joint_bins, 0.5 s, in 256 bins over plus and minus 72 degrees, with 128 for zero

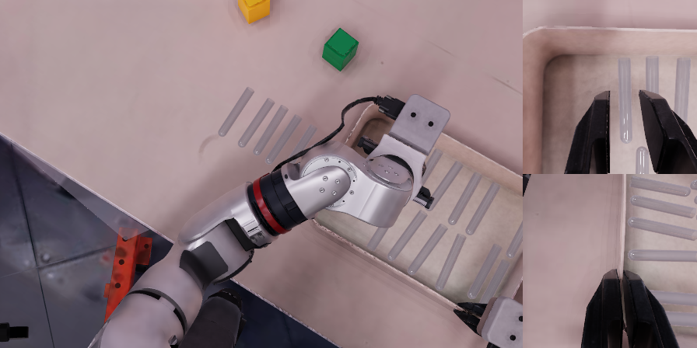R joints -25 -64 24 -2 25 0 70, 246 -128 43, 5 76 -65, 99 4 13, 4. L joints -58 11 -22 17 -91 55 73, 377 11 41, 56 -9 -82, -3 -100 9, 21. Camera 70 41 922, 22 13 -97, 49 -87 0

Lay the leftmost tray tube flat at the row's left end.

128 128 128 128 128 128 128 0 134 127 121 130 139 121 116 66
